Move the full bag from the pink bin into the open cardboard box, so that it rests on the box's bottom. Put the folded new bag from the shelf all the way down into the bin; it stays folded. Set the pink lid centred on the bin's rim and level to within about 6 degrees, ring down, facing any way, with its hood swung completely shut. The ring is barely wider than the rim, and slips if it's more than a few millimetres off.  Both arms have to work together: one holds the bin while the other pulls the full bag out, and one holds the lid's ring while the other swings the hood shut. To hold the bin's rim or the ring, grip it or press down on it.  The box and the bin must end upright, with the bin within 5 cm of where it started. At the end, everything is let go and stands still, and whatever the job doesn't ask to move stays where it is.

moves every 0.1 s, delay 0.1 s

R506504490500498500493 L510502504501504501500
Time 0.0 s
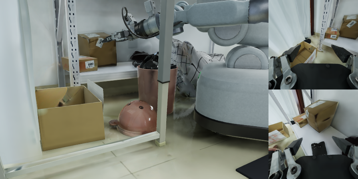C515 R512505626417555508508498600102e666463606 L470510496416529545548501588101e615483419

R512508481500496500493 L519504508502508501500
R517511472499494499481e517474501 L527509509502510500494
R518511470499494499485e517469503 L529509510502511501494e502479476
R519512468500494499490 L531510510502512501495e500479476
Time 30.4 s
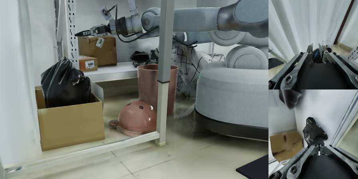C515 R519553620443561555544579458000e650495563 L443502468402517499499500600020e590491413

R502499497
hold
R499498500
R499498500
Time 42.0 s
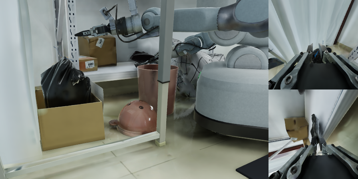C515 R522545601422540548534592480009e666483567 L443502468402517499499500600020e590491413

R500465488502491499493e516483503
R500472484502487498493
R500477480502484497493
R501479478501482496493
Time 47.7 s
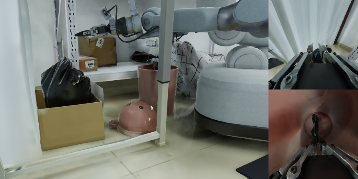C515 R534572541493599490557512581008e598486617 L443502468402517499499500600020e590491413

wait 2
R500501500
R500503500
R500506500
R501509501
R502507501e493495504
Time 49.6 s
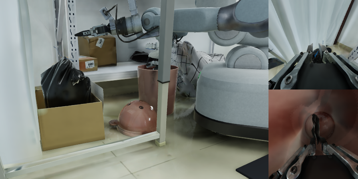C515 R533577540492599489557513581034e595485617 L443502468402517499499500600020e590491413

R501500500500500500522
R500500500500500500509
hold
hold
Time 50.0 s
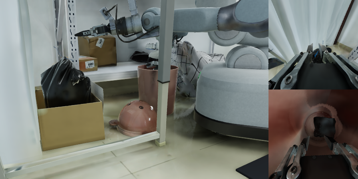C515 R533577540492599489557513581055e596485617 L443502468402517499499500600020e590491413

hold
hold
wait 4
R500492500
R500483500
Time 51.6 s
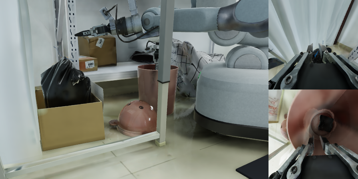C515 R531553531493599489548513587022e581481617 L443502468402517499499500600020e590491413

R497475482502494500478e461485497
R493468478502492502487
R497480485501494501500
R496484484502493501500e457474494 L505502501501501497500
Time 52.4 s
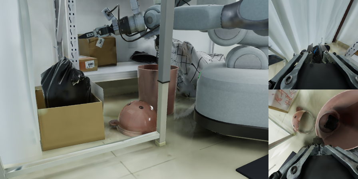C515 R530538513494600493528508596000e549466608 L449506469404527503501495600018e594489411

R501518481503489500500e470482478 L526509504506503490494
R499522488503490501500 L523507504505503492494
R500530487503489501500 L523508503505503491500
R504535485502488500500e486499477 L526511504505503490500
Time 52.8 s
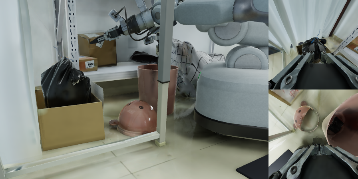C515 R530547505494600495511505599000e540462599 L459512471409540510504486599007e600484409

R503525490501493500500e487493484 L517505502504502494500
R500524493502493501500 L517507502504501493500
R500528488502490501500 L520510503505501491500
R504534484502488500500 L523511503505502490500
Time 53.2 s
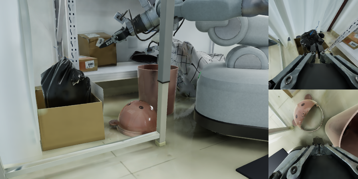C515 R531556500493600495499505600000e537462593 L466515472414549514505480598006e605481408

R503525490502492500500 L515507502503502493500
R502525491502492500500 L512510501503499493493
R501530488502490501500e507520483 L514517501504498491493
R503522493501494501500e513524491 L509511501503499494500e501498499
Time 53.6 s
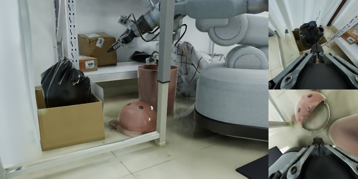C515 R531568494492600496482502598000e537467585 L474521473422559518502473596000e608479408

R504509499e514519500 L502503499e498497496
R500514494501495500500 L506508499502499496500
R502514493501495500500 L507509500502498496500
R503522497500494504500 L507520498502495492500
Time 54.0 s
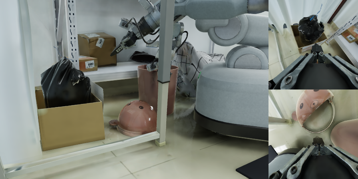C515 R532572492493600496478502597000e540473582 L475524473424562519500471596000e608480408

R502529499498491508500e517518503 L509531499503493488500e490512507
R508527501499492505500e520521504 L506525501503494491500e486507499
R510525506498494507500 L504526501502494491500
R503524508496494512500 L506532501503492488500
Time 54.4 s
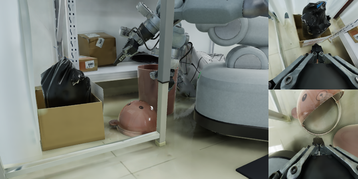C515 R531582490480598492466501594000e547480583 L479535472433573514485469594000e605483411

R509522510497495508500e523515516 L505527501503494490500e487510505
R509521508497494509500e527517516 L504527500503494490500e484507499
R507524507495493512500 L506532498503492488500
R510522508497495508500 L504527500503493491500
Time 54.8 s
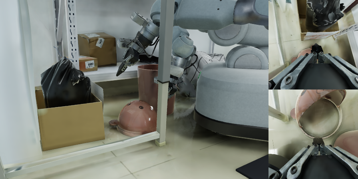C515 R532589493467593485458500591000e553484588 L481546472442581511472468591000e601488414

R507513508500498502500 L505527500503493490500e486509505
R500503501e515509505 L507533500503492488500e482510505
Re518510506 L503526499502494491500
R502502502 L505527500502493490500
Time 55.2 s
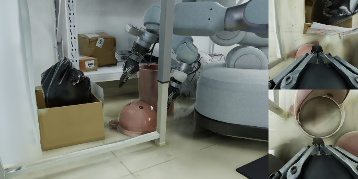C515 R534594495464592482455500589000e558486590 L484559472455589509457470585000e596493418

L505528500503493489500
L504527499503493491500e485507504
Re513507503 L501515497501496495500e488501495
Re516508504 L502513498500497495500
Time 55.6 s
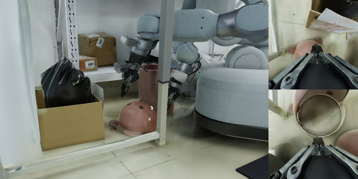C515 R534594495464592482455500589000e560488591 L486567471465593509447472580000e592496422

R502501500 L502513501501497495500
L502514501502497495500
L502511500501497496500
Re513507503 L501508498501497497500e493500497
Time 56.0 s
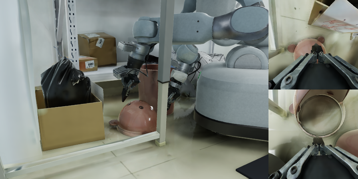C515 R534594495464592482456500590000e564490592 L488573471472595509442476578000e589497422

Re515508503 L501507500501498497500e493500496
R502501501 L501508499500499497500
L501508501501498497500
L502507501501498498500
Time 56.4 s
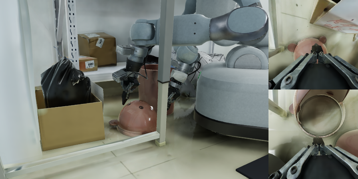C515 R534594495464592482456500590000e566491592 L488575471475596509439477576000e587497422

L500504500
Re509504501
Re508504501
R502501500
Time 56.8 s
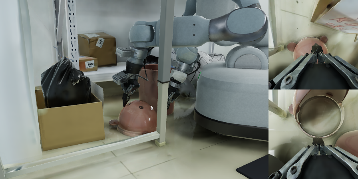C515 R534594495464592482456500590000e567491592 L489577471476597509438477575000e587498423

hold
hold
hold
hold
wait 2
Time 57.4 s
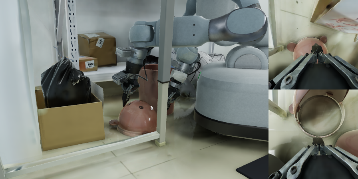C515 R534594495464592482456500590000e568492592 L488577471476597509438477575000e587498423

hold
R500504500499500501500
R500508501499500502500
R502512503500500502500
R502513503499500502500e513507499
R501512502e514507499 L502505501
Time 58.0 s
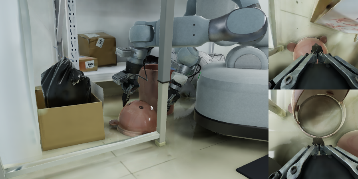C515 R534597495461590481455500589000e570493592 L488577471476597509438477575000e587498423

R502511502 L503510502e498499497
R500505501 L504509502e497498496
R499503500 L505508502
R499503499 L505508503
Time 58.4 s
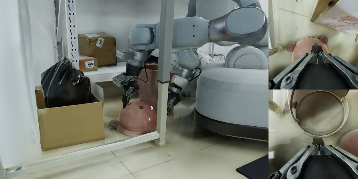C515 R535600496461590481455500589000e573494592 L488579472475596509437477574000e586497422

R499503499e508505497 L506509503
R500503498e510505497 L506509503
R501503500 L505506502
R500502501 L506505502
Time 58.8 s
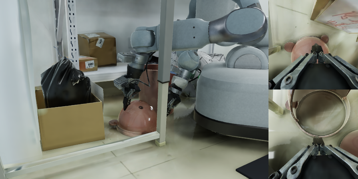C515 R535601495461590480455500589000e575495592 L489582473475596509438477575000e587497423

L507506503
L508506503
L506504502
Re505502499 L503502501
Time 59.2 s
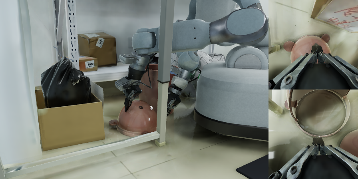C515 R535601495461590480455500590000e576496592 L490583473475596509438477575000e588497423

Re505502499 L503501501
L502501500
L502501500
hold
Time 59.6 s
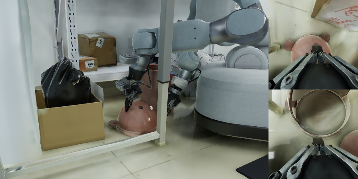C515 R534601495461590480455500590000e576496592 L491584473476597509438477575000e588497423

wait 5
R497499500
R494498499
R494498499
R495500499 L501500501
R495501499e506503497 L501501501
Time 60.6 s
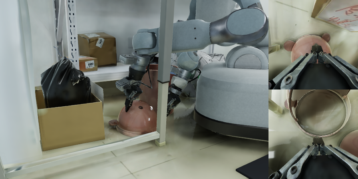C515 R534602495462590480455500589000e577496591 L491584473476597509438477575000e588497423

R495502500e507504497 L502502502
R496502500 L503503502
R495501501 L504502502
R495500501 L504502502
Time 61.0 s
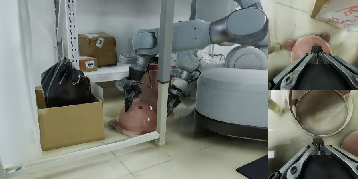C515 R535603495462590480455501589000e578497591 L491584473475596509438477575000e588497423

R494499501 L504502502
R494499501 L504502502
R494498501 L504502502e498499497
R494498501 L504502502e498499497
R495499501 L504502502
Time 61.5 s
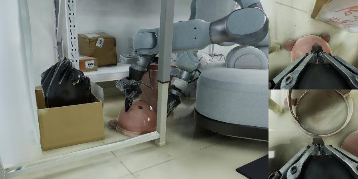C515 R535603495462590480455501589000e578497591 L491584473475596509438477575000e588497423

R494499501 L503502502
R494498501 L503502502
R498495501 L501500501
R502492502 L499498499
R499490500 L498499499
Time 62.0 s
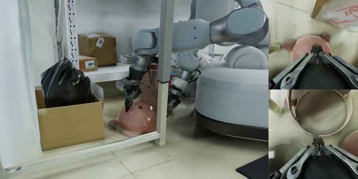C515 R535602496461590481455500589000e578497591 L491584474476597509438477575000e587497422

R495490496 L497499498
R494492497 L496498498
R492496497e502502497 L496498499
R493500497e502503495 L496498499
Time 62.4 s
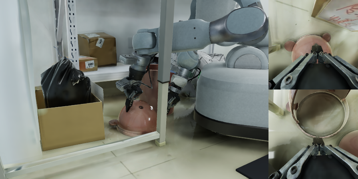C515 R533599495461590481455500589000e579497592 L492584473476597510438477575000e587497422

R497504498 L497499499
R499506499 L499500500
R500506499 L500501501
R500505498 L501502502
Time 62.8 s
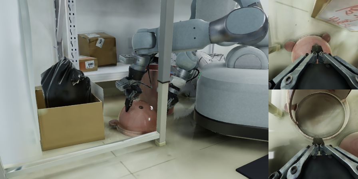C515 R532601495461590481455500590000e579497591 L491584473476597509438477575000e587497422

R501504498 L502502502
R502502499 L502502501
R502501499
R502500499
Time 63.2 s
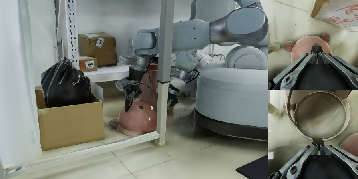C515 R531602495461590481455500590000e579497590 L491584474476597509438477575000e587497422

R502500499
R502500498
R502500499
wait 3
R502496499
R502491500
R504491501
R505493502
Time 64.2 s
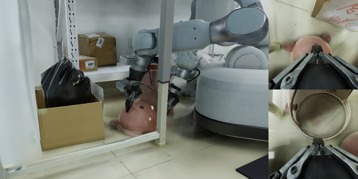C515 R533600494461590480455500590000e580497591 L491584474476597509438477575000e587497422

R503496502
R501501501
R499505501
R499505501
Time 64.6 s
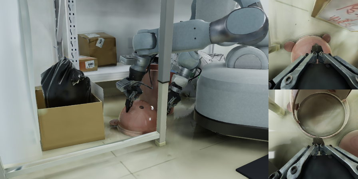C515 R535600495461590480455500590000e580497592 L491584474476597509438477575000e587497422

R498505501
R498506500
R498508502e505503496
R499507503e506503497
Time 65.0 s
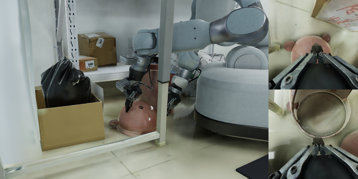C515 R535600494461590480455501589000e581498591 L491584473475596509438477575000e587497422

R500500500
R500500500500500500500
R498497497
R498500500
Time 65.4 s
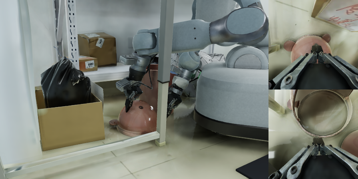C515 R535601494461590480455501589000e582498591 L491584474476597509438477575000e587497422

R498500501
R498500501
R498497501
R497495501
R495494500501501499500
R492495499503501499500
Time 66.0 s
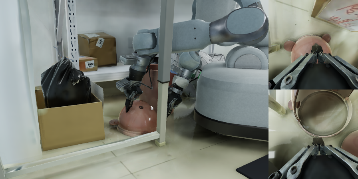C515 R536600494462590480455501589000e582498591 L491584474476597509438477575000e587497422

R492495498
R495497498
R497499501
R497499501
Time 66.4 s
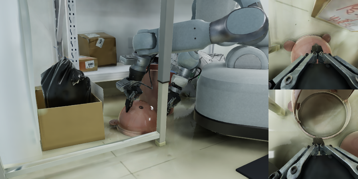C515 R534599493462591482455499589000e581498590 L491584474476597509438477575000e587497422

R497499501
R497499501
R498500500
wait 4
R500501500
R500503500
R500504500
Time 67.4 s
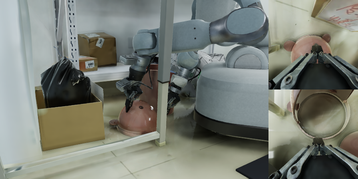C515 R533599493462591482456499590000e581498589 L491584474476597509438477575000e587497422

R500504500
R501503499
R501503499
R502503499
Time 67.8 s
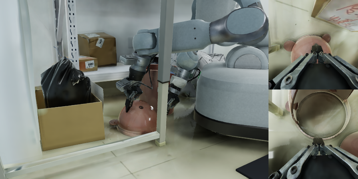C515 R533600494462591482456499590000e581498589 L491584474476597509438477575000e587497422

R502503499
R503503499
R503502499
R503502499
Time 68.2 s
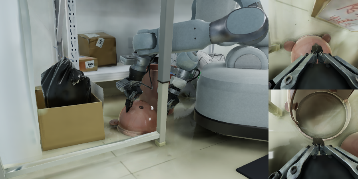C515 R533601494461591482456499590000e581499589 L491584474476597509438477575000e587497422

R503502499
R503502499
R503501499
R503501499
R502500500
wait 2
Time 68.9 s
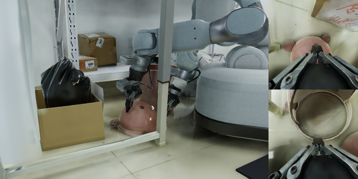C515 R533601493462591482456499590000e581499589 L491584474476597509438477575000e587497422

hold
R501496500
R502492500
R503490501501500497500
R504490501501501495500
R500493501
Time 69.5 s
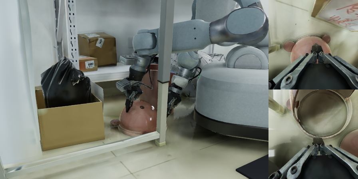C515 R536599494466593483456500590000e581498590 L491584474476597509438477575000e587497422

R499497501
R499500502e493497501
R498499501e492497500
R495498500
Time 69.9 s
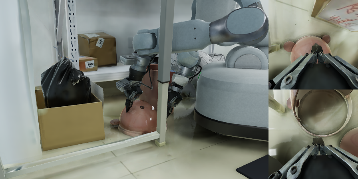C515 R537599494467593483456501590000e580498590 L491584474476597509438477575000e587497422

R495497499
R496498499
R497499500
R497499500
R498499500
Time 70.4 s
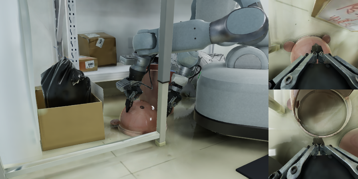C515 R536599494466593483456500590000e580498590 L491584474476597509438477575000e587497422

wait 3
R499501500
R499502500
R500503501
R500503501
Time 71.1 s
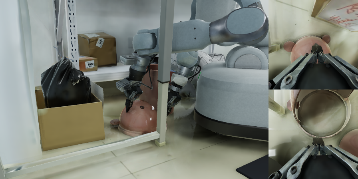C515 R536599494466592483456500590000e579498590 L491584474476597509438477575000e587497422

R501503500e494498499
R501504500e493498499
R500504501
R501504502
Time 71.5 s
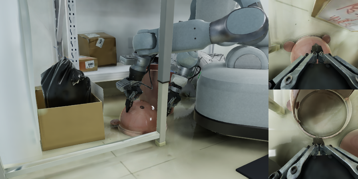C515 R535599494466592483456500590000e578497590 L491584474476597509438477575000e587497422

R502503501
R502503500
R502502500
hold
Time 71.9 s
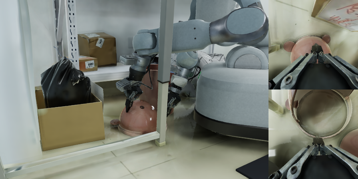C515 R536600494466592483456500590000e577497589 L491584474476597509438477575000e587497422

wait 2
R501502500
R502502500
R501502501
R501503501
R501504501
R502504501
R502504502
R502504502
